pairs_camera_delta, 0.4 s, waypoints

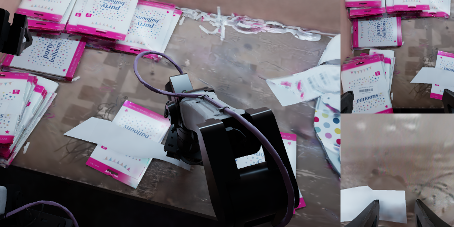R 43 105 873, 1 49 87, 96 24 -15, 35. L -304 -141 667, 11 0 99, 97 21 -11, 90. Camera 833, 0 -47 -88

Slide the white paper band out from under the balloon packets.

R: position x=-1 y=+3 z=+7 rotation rx=+0.2 ry=+0.0 rz=+0.4 grip=-22
